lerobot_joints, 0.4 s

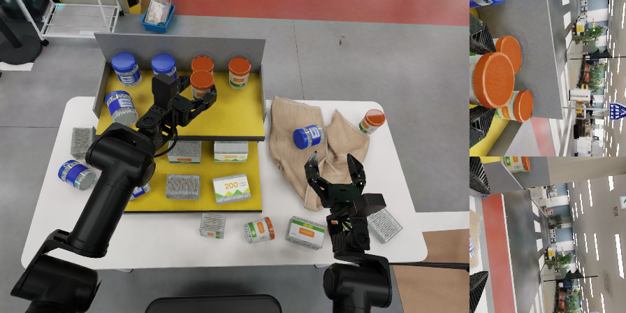R joints 18 -2 -13 -120 -16 8 9, 503 -311 210, 100 0 0, 0 -99 -15, 95. L joints -35 14 -25 -87 22 30 -5, 702 35 231, 85 -48 -22, -49 -87 0, 59. Camera 149 -2 866, 44 -6 -89, -2 -100 6
{"right_j1.pos": 17.9, "right_j2.pos": -2.4, "right_j3.pos": -12.9, "right_j4.pos": -119.9, "right_j5.pos": -16.0, "right_j6.pos": 8.0, "right_j7.pos": 9.1, "right_grip.pos": 100, "left_j1.pos": -34.5, "left_j2.pos": 13.8, "left_j3.pos": -24.9, "left_j4.pos": -87.5, "left_j5.pos": 22.5, "left_j6.pos": 30.3, "left_j7.pos": -5.1, "left_grip.pos": 63}

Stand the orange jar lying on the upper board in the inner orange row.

{"right_j1.pos": 17.9, "right_j2.pos": -2.4, "right_j3.pos": -12.9, "right_j4.pos": -119.9, "right_j5.pos": -16.0, "right_j6.pos": 8.0, "right_j7.pos": 9.1, "right_grip.pos": 100, "left_j1.pos": -33.9, "left_j2.pos": 14.2, "left_j3.pos": -28.4, "left_j4.pos": -81.5, "left_j5.pos": 24.5, "left_j6.pos": 20.3, "left_j7.pos": -1.4, "left_grip.pos": 20}
